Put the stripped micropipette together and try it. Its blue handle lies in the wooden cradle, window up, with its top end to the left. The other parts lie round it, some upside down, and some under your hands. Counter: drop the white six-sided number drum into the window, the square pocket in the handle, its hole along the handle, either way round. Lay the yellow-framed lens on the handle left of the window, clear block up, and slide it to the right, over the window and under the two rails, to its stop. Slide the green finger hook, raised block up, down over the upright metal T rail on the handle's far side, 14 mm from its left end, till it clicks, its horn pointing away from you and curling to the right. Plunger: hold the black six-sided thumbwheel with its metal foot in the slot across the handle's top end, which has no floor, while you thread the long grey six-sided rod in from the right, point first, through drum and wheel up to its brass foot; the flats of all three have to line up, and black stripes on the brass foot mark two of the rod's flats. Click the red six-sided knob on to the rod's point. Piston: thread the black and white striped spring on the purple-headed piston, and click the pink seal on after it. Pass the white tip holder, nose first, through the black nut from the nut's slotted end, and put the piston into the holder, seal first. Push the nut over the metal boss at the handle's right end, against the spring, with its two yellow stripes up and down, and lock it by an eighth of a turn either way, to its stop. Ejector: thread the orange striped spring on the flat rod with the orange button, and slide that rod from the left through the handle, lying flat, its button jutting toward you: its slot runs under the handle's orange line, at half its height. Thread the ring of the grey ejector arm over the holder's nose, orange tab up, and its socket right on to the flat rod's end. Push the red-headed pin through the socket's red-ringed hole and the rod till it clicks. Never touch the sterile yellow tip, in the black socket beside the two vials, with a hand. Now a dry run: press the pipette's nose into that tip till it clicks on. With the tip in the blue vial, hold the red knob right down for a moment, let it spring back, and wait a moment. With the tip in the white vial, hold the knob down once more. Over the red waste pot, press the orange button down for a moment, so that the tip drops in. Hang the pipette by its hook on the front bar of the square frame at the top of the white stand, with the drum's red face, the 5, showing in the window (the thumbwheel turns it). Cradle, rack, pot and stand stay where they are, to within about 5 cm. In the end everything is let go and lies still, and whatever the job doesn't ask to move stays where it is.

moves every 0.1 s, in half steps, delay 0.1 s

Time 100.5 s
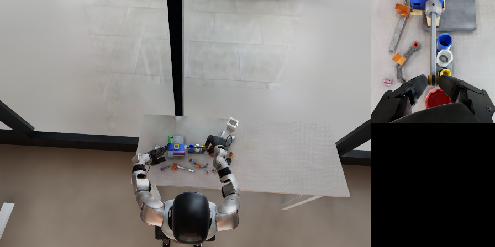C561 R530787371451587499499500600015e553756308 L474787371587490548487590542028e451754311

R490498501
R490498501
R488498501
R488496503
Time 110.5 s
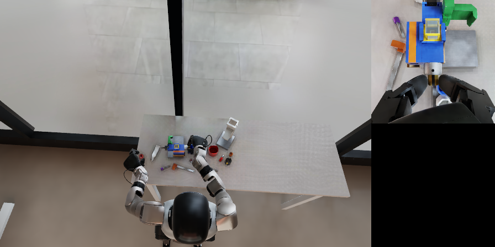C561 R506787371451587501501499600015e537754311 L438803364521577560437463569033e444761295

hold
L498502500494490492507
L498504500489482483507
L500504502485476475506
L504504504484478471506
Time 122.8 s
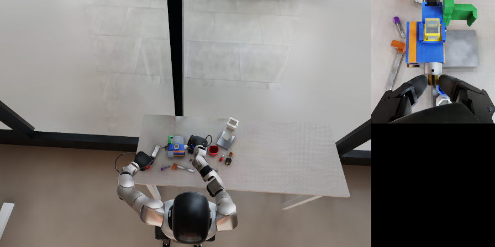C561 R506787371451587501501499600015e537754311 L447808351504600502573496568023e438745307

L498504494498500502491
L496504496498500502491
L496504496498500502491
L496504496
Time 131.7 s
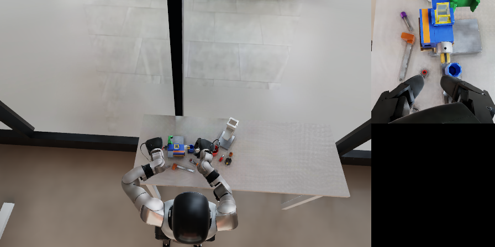C561 R516784364450587504509501600024e545759306 L469778362516599506489495599027e442742312

R566526462502524500505 L480524459509478477500
R570528462502524498505 L480532465507478480500
R572530462502524498505 L482538471507480480500
R572530464502524498505 L483542475509482479500
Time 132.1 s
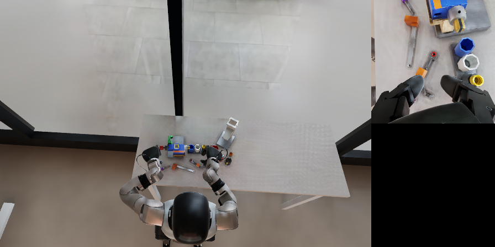C561 R525789356450586508520502598024e551764297 L468784354529595511477496597027e440751303

R572532464502524498505 L483546475509482479500
R568534466502522498505 L483548479507482482500
R560534469502520500505 L485544485507482486500
R550530471500518500505 L487540489505486488500
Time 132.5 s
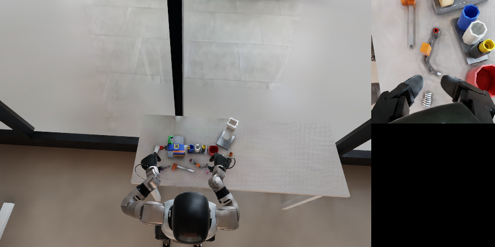C561 R537796349452586515533502594025e554767287 L467794349542589519466496594027e441759292

R545526477500514498505 L487536489504488492500
R535520482500512498500 L487530489502490494500
R529522484500510498500 L489530489500492494500
R525526485498510498500 L491528488498494496500
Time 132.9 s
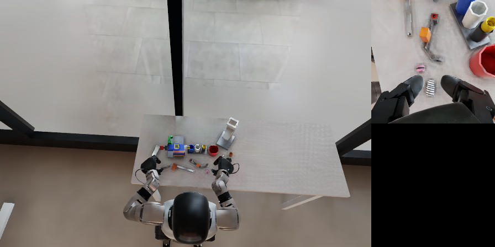C561 R541799347452586519538501592025e554768282 L467798349547585524461495592027e443762287

R521526487498508498500 L493528488498494496500
R519524487496508498500 L493526488496494496500
R519524487496508498500 L493526486496494496500
R519524485496508498500 L495526486496494496500
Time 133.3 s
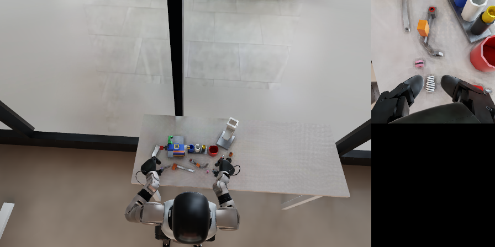C561 R542801346453586520541501591025e554769281 L467801349549583526459496591027e444763286

R519524485496508498500 L495528486496494496500
R515518487496506498500 L493522488496496498500
R513514489496506498500 L493516486
R513512489 L493512486
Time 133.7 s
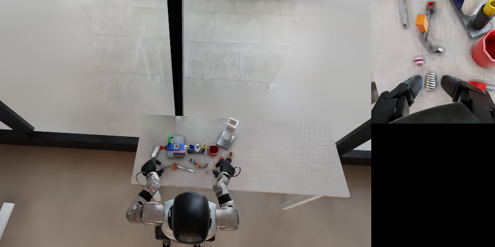C561 R543803345453586521542501591025e553769280 L467803349550582528457496590027e445764285

R513510489 L493510486494498500500
R513510489 L495510486
R511510489 L495510486494498500500
R510508491 L495508490
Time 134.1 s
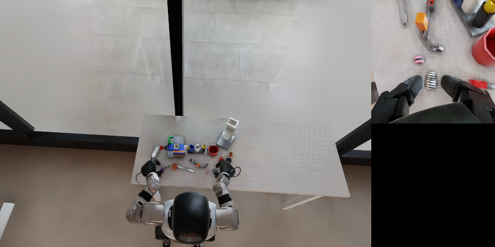C561 R544804345453586521543501590025e553769280 L467804348550582527456497590027e445764284

R508504494 L498504494
R504502496 L500504496
hold
hold
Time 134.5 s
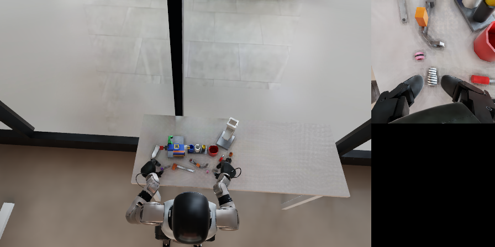C561 R544805344454586521544502590025e553769280 L467804347550582527456498590027e445764284

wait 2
R500510502 L502508502
R498516502 L504516502
R496520502 L504518504
R496514502 L506512506
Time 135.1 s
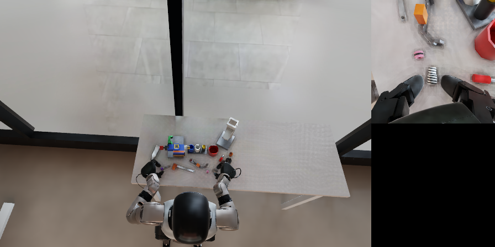C561 R544807344455587521545502589025e553769280 L467807347550583526455499590027e446765284

R494514504 L506510508
R494514506 L506512506
R492512504 L504510506
R494508504 L504508506
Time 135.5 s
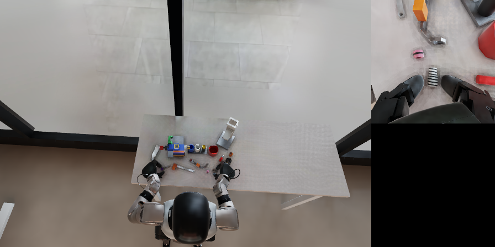C561 R544809344455587520545502589025e552769280 L468809347550583526455499589027e447765285

R494506506 L506504506
R494502506502500502473 L504502504502502502471
R496500504502500502473 L504500504502502500471
R496500502502500502483 L504500504502502500482
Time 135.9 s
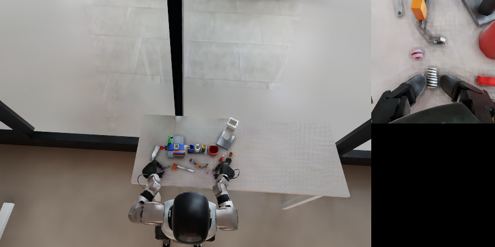C561 R544810344454587521545502589014e551769280 L468810347550583526455498589015e447766285

R496500502502500500490 L504500504502502500490
R496500502500500500490 L504500502500502500490
R498500500500500500490 L504500502500500500490
L504500502
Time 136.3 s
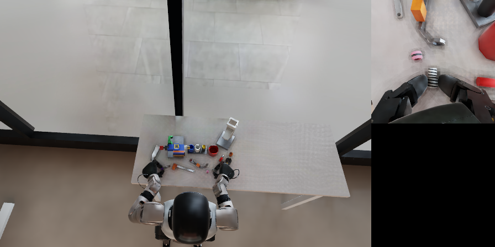C561 R543810345454586522545502589014e551769280 L468810347550583527456498590015e447766285

L504500502
hold
hold
R496484502500486494490 L508482500489502489490
R492468504499472488490 L514466499479502477490
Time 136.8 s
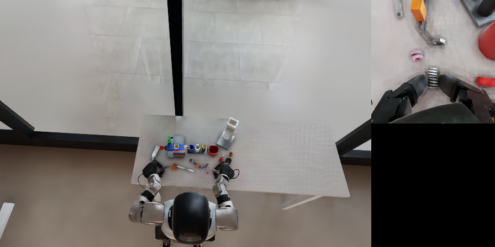C561 R543810345454586521545502590014e552769280 L468810348550583526456499590015e447766286

R490458507499462482490 L524456499472502469490
R486456509499462482490 L526456497470500468490
R484458509499462482490 L532460494470500468490
R483458511497462482490 L534464492468500468490
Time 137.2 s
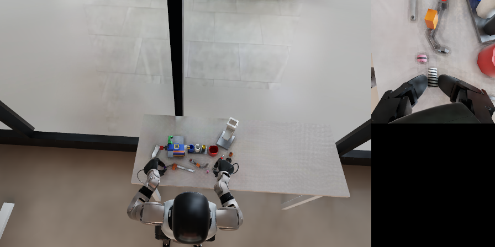C561 R542802346460591510522499598014e558766283 L473802347566575510460524589015e446764290

R483458511497462482490 L538468494468500468490
R485458513499462484490 L542470492468500468490
R485460513499462484490 L544476492468500468490
R485460513499462482490 L543480490468500468490
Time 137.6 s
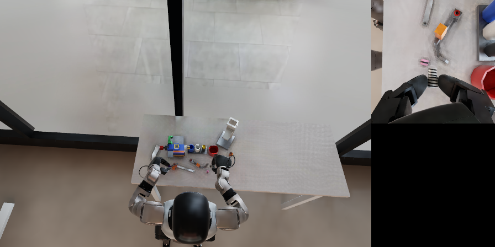C561 R539796347467594501501499600014e563763287 L480797347577563498467544583015e447763295

R485460513499462482490 L544482492468500468490
R485460513499462482490 L546482491468500466490
R485458515499462482490 L548484491466502466490
R485458515499462482490 L549486489466502466490
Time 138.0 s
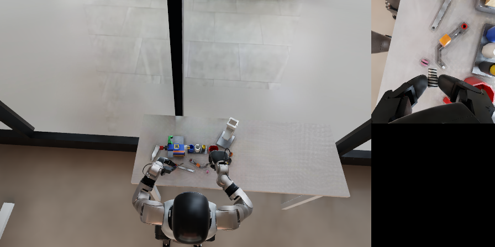C561 R536790349477597493476502597014e566758293 L488794346588546487477564574015e451762300

R485460513499464482490 L549488489466502468490
R483460511499464484490 L551488489468500466490
R478466505499464484490 L550488491468500466490
R474472501499464484490 L552488493468502466490
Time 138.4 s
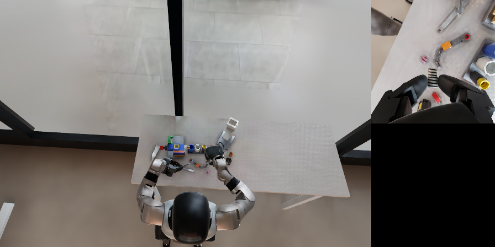C561 R532783351490599489454506589014e568754299 L496792344594525479492580560014e455762305

R486484501499478490490 L552488493468502468490
R498490504500492496490 L554490493468502468490
R506492506 L534492494479502477490e509488518
R506492508 L530492494483502479490e505488518
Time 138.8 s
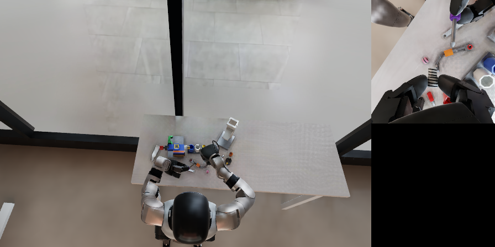C561 R529782350498599487442510581014e568751301 L505791343597504476507590544014e460761308

R507490510 L532490494483502479490
R507490510 L536490496481502479490
R506490508 L524490497487500485490
R504492506 L520492497489500487490
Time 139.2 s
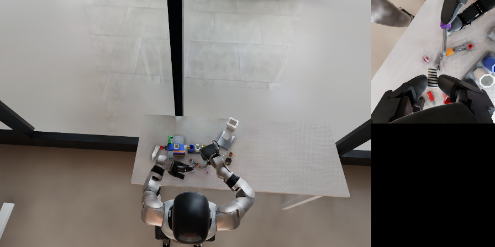C561 R530781350498599487443510581014e568751302 L510791342596491475517593534014e462759311

R502496504 L520488499491500484490
L522488499489502485490
L520488499489502487490
L522488499489500487490
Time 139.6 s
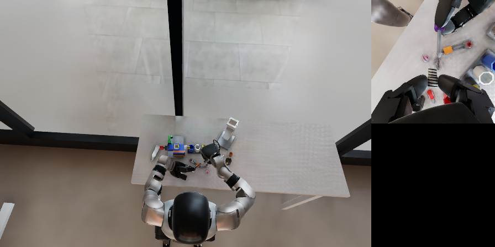C561 R530781351498599487443509582014e568751302 L512790342595483476524593528014e464758312

L520490499491500486490
L514490501493500490490
L508490502498500494490
L506490502
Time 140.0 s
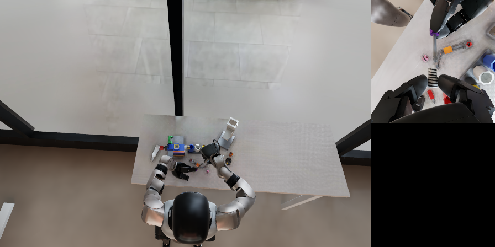C561 R530781351498599487443509582014e568751302 L514790341595478477527593524014e466758313

L506490502
L506492502
L506492502
L504492502
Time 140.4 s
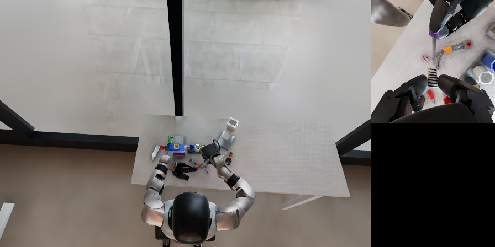C561 R530781351498599487443509582014e568751302 L514789341595477477528593524014e466758313

L502494502
hold
hold
hold
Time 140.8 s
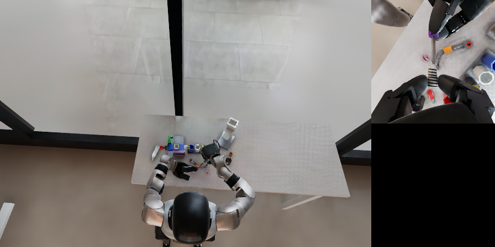C561 R530781351497599487443509582014e568751302 L515789342594477477529593524014e466758313

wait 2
R498502500498500502490
R496506502
R494506500
R494504498
R496502496
R496504494
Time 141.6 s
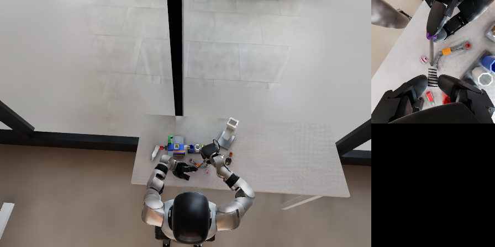C561 R529781351496599486444509582014e567752302 L515789342594477477529593524014e466758313

R494504492
R494506492
R493508490
R493510490
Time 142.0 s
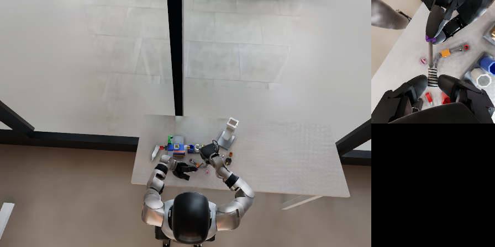C561 R528781350496599487444508582014e567752302 L515789342594477477529593524014e466758313

R491510488
R491510488
R493506490
R496504492
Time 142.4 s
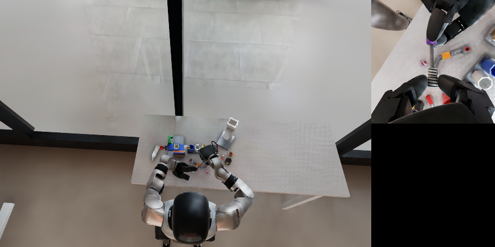C561 R527782350496599487444509582014e567753302 L514789342594477477529593524014e466757313

R496504494
R498504494
R498504494
R498502496
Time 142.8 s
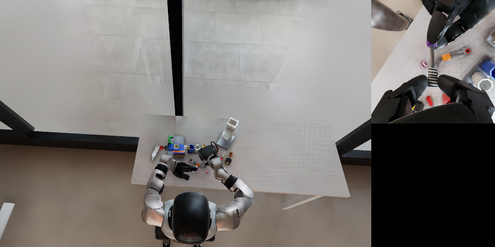C561 R527782349496599487444509582014e566753301 L515789342594477477529593524014e466757313

hold
hold
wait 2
R496504496
R490506493
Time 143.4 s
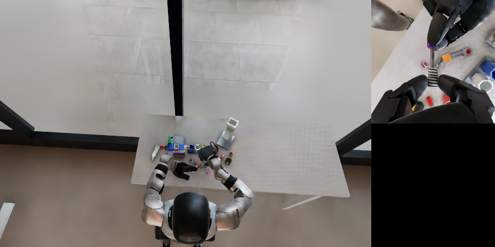C561 R527782349497599487443509582014e566753301 L515789342594477477529593524014e466757313

R485506491
R487506491
R490506493
R490506493
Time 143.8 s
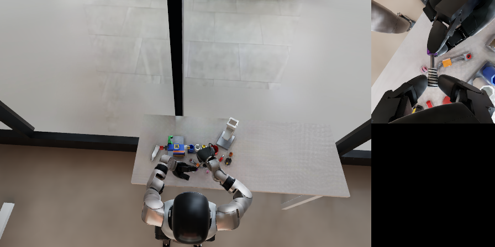C561 R524784347497599486443510582014e565754301 L515789342594477477529593524014e466757313

R489506491
R494504494
R496502496
R494502496
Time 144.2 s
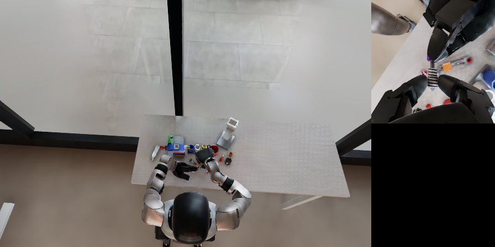C561 R523784346497599486443509582014e564755301 L515789342594477477529593524014e466757313

R496502496
R498502498
hold
hold
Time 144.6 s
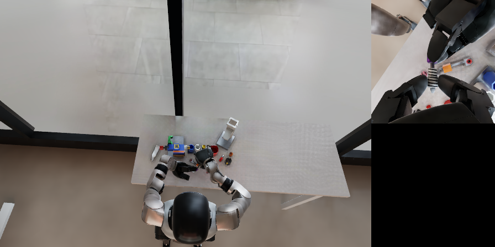C561 R522785345497599486444509582014e564755301 L515789342594477477529593524014e466757313

R498500500500500502515
R498500500500500502515
R500494500500500502511
R500486502500500500507
R500474502500500500506
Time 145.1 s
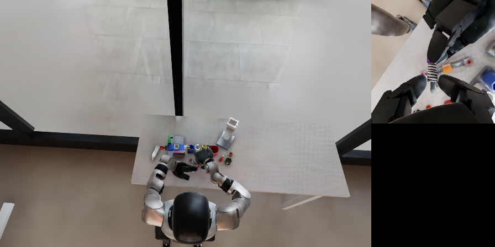C561 R522784345496599486443509582017e564755301 L515789342594477477529593524014e466757313

R502466506500500500506
R505460490501512510507
R509462473499524518507
R516474457499534526506
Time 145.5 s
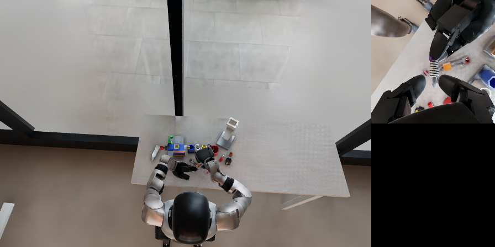C561 R522780344493599486445508583018e565755300 L515789342594477477529593524014e466757313

R526484455501538526506
R536502460501538526505
R540514470503536524505
R541530488503536524505
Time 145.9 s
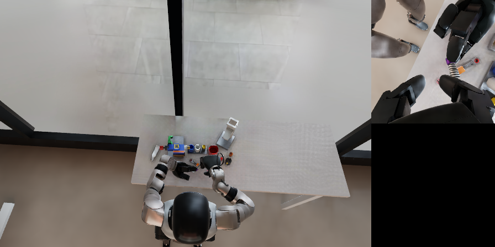C561 R527779335475596487464503593019e567759290 L515789342594477477529593524014e466757313

R536540500501536526505
R531548512501536526505
R527554517499534526505
R521556521499534526505
